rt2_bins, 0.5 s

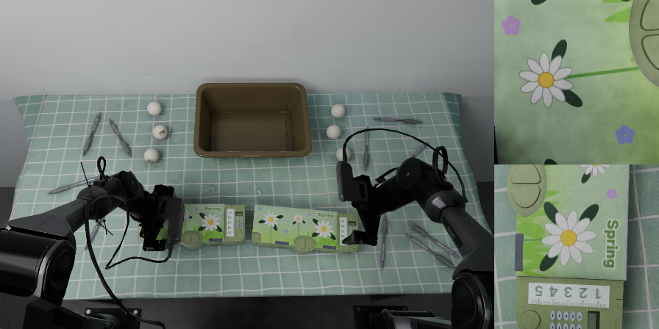R 226 -226 104, -8 34 -94, 99 -9 -11, 99. L 237 180 37, -2 -34 -94, -100 7 0, 99. Camera 4 12 871, 42 -2 -91, -2 -100 1

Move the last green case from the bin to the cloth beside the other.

0 127 130 127 128 129 129 0 129 130 142 128 128 128 0
